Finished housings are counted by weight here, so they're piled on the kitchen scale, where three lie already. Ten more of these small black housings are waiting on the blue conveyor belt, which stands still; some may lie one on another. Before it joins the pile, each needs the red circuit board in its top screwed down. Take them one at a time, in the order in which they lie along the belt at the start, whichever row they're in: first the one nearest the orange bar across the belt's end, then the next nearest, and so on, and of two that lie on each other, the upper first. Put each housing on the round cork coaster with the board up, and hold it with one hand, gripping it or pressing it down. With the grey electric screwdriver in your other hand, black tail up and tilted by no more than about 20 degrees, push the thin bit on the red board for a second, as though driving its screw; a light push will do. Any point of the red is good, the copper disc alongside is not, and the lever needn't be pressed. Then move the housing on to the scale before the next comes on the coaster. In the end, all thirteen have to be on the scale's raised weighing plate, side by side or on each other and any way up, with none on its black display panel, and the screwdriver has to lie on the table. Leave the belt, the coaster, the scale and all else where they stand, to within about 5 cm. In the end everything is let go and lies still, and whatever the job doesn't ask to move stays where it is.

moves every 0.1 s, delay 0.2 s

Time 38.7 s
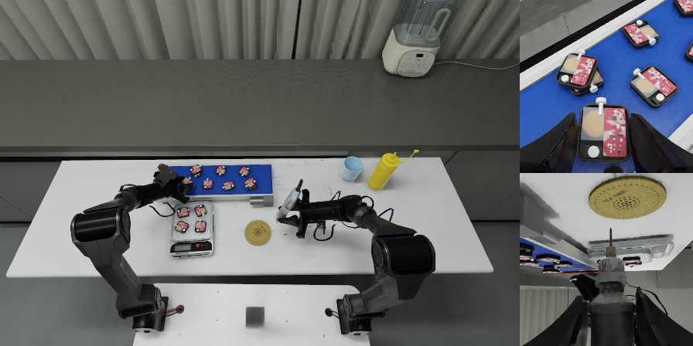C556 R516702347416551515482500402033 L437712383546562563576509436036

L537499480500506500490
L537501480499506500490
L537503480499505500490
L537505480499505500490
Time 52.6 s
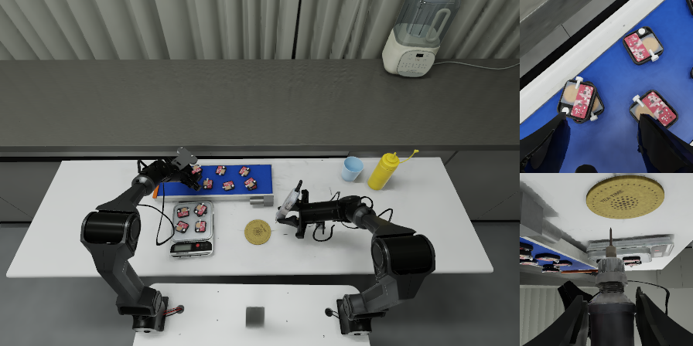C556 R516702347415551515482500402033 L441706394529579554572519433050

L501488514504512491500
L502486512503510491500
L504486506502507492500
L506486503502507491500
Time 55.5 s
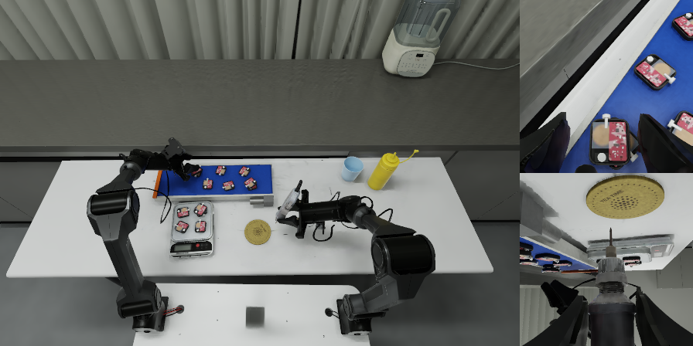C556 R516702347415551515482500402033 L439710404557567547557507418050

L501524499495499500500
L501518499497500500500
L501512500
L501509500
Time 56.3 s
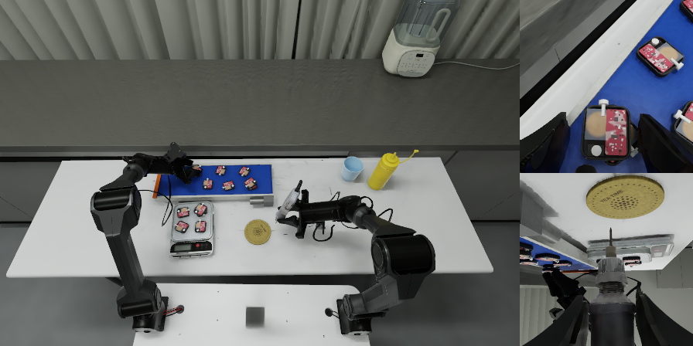C556 R516702347415551515482500402033 L439716404558569544559502419050

L501505499
L501503499
L501502499
L500501499499500501475
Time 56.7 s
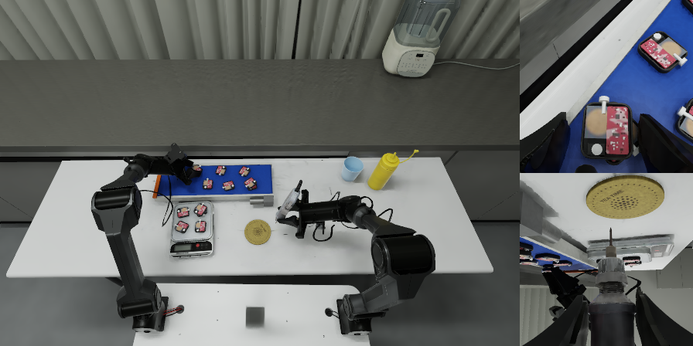C556 R516702347415551515482500402033 L439717404557569544559503419050

L500501500499500501475
L500500500499499500486
L499500500500500500489
L499500500500500500489
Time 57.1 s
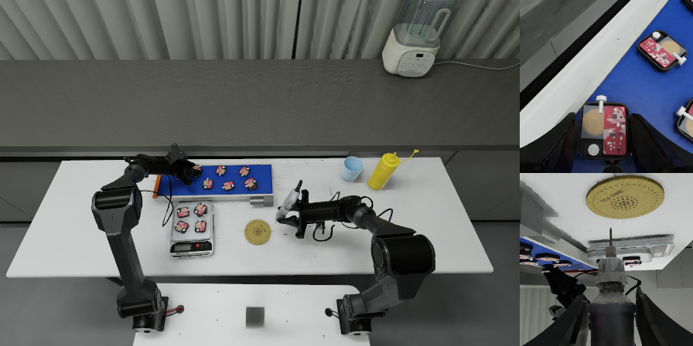C556 R516702347415551515482500402033 L439717404557570543559502419036

L500500500500500500489
L500492500502500501490
L500484500504500501490
L499474500506500501490
L499466501507500502490
L500473501506500501490
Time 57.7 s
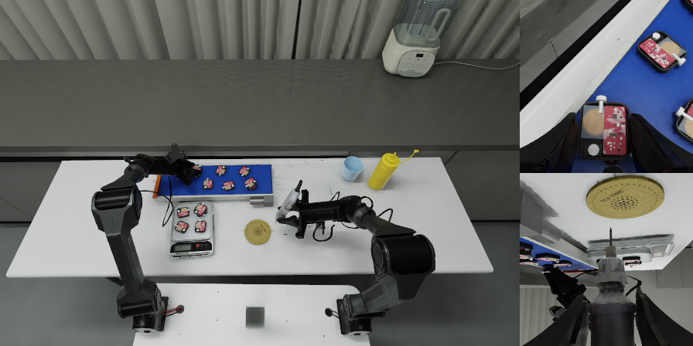C556 R516702347415551515482500402033 L439715404557569545559504419036

L501483500504500501490
L501491500
L500494500
L499494501
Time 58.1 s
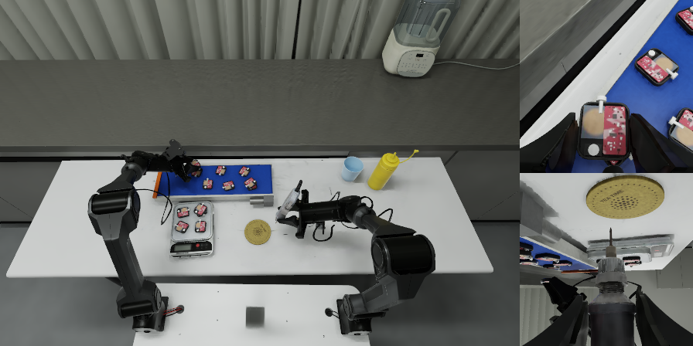C556 R516702347415551515482500402033 L439710404556568547558508419036

L499493501
L500494501
L500496501
hold
hold
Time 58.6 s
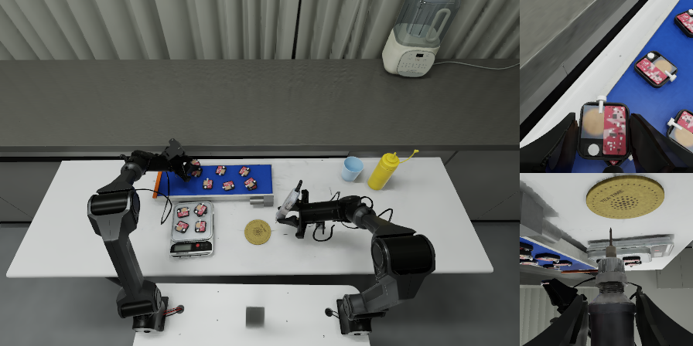C556 R516702347415551515482500402033 L439709404556567548558509419036

hold
L509501492499500500490
L518502483497500501490
L527503476496501501490
L532503473495501502490
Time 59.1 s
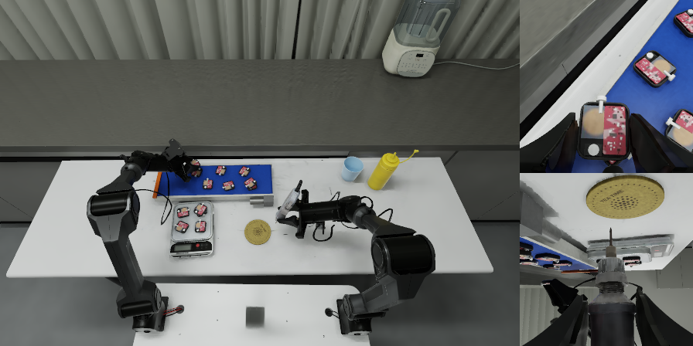C556 R516702347415551515482500402033 L441709402555568548558509419036

L532504472495501503490
L531505471494501504490
L529507471494500506490
L529508471494499507490
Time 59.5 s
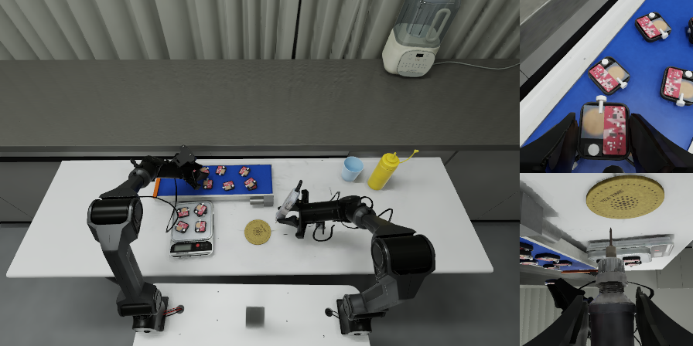C556 R516702347415551515482500402033 L452708392555572544557506418036

L528509471495498509490
L527510472496497510490
L526512473498496512490
L525513475500495513490
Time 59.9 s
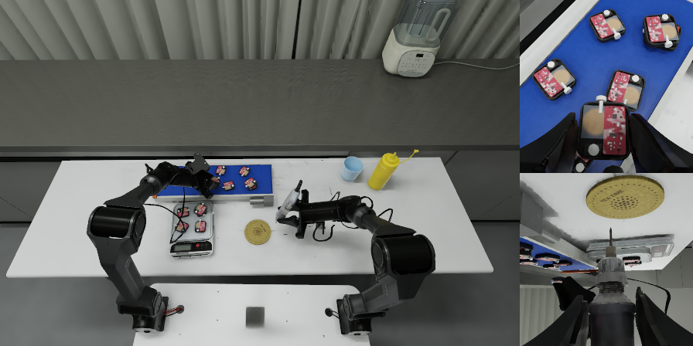C556 R516702347415551515482500402033 L463709381550578539557505418036

L524514477504496513490
L523514479508497513490
L523514481512498510490
L524513483515499506490
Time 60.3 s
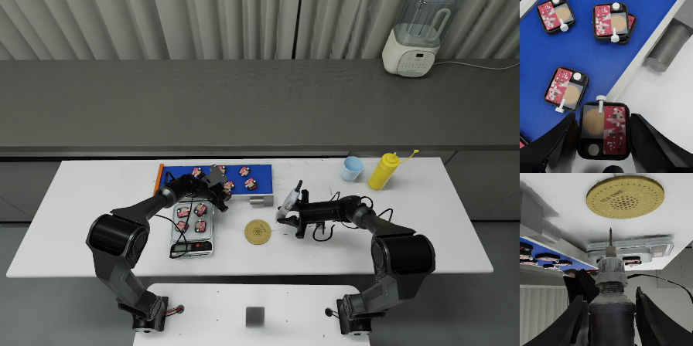C556 R516702347415551515482500402033 L473712370539583540559511420036

L526512485516495497490
L528510486516492489490
R496502500499498499490 L530508487515498486490
R492504499499496499490 L533506487514505487490
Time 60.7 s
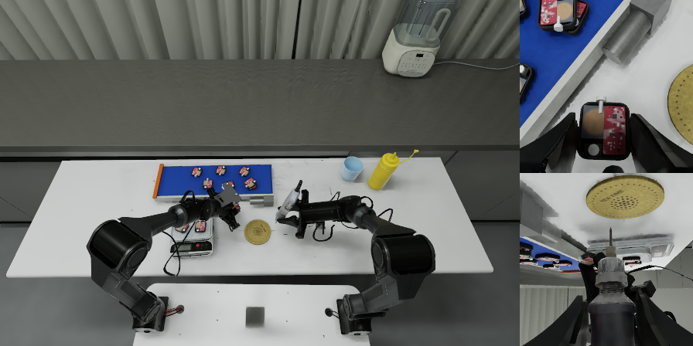C556 R516702347415551515482500402033 L480718360536579549563518425036

R487507499498494499490 L537506485510514488490
R485510499498493499490 L538508483506518489490
R488509499498494499490 L531507487503515491490
R490507499499495499490 L530507487501515492490
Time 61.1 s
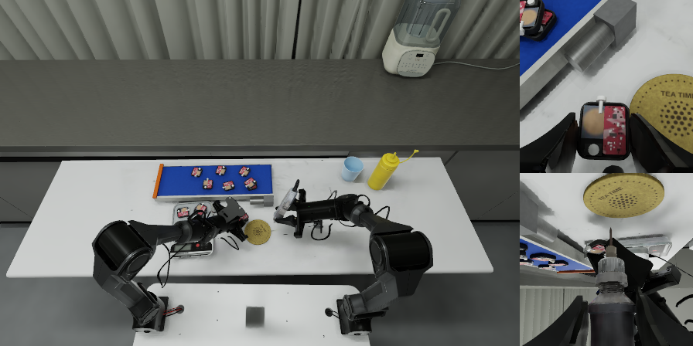C556 R513703347415551511486499401033 L488720353546571553563515424036

R491506499499495499490 L528506488499515492490
R492505499499496499490 L527506487498515492490
R493505499499496500490 L525505488499514493490
R495504499500497500490 L522503492500512494490
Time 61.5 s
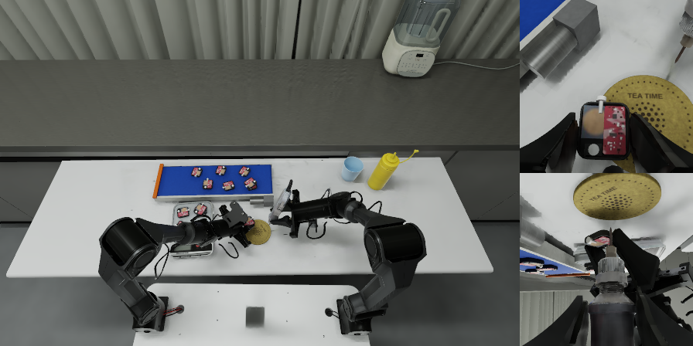C556 R509705346415552507491498400033 L493723349555570545556509418036

R496503499500497500490 L520503494500510495490
R496502499 L520503494501509495490
R496501500500497500490 L520504494501509496490
R496501499 L520504494501509496490
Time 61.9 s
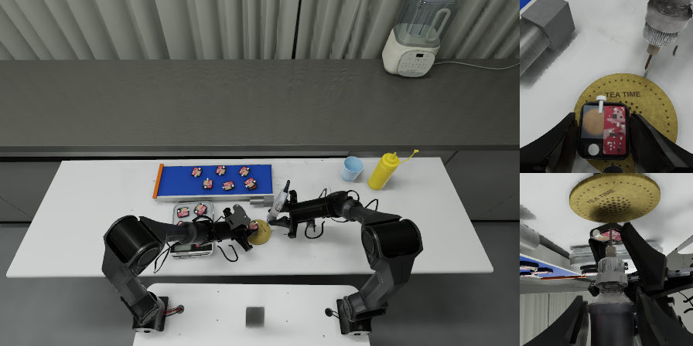C556 R508707346415552505493497400033 L495724347558571540553506415036

R496501499 L520504494501509496490
R496501498 L518503495502508496490
R497501499 L517501496502508496490
L516499497502507496490
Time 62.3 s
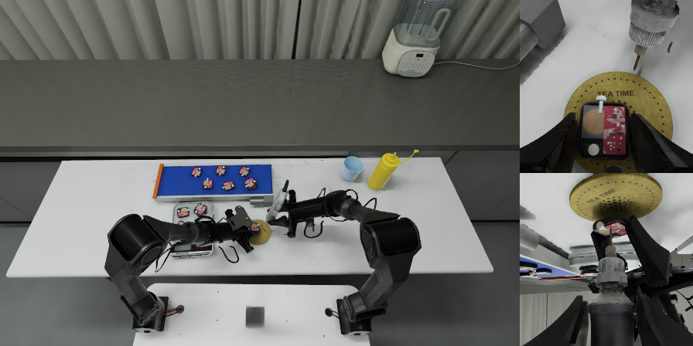C556 R508707346414552504494497400033 L496726346558572538551505414036

L515499498502507495490
L515499498502507496490
L514499498502507496490
L512498498502506496490
